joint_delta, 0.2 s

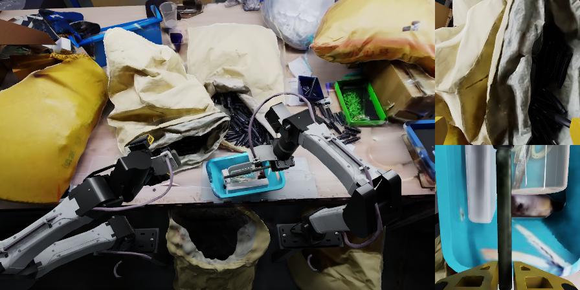R joints 25 79 66 -74 -8 -74, 203 -190 147, -1 16 -99, 99 16 1, 8. L joints -55 41 45 -40 -31 37, 208 170 246, 83 -26 -50, -56 -39 -73, 84. Camera -163 -10 926, 50 0 -87, -3 -100 -2

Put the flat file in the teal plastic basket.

R499494506504501503492 L500500500500500500499
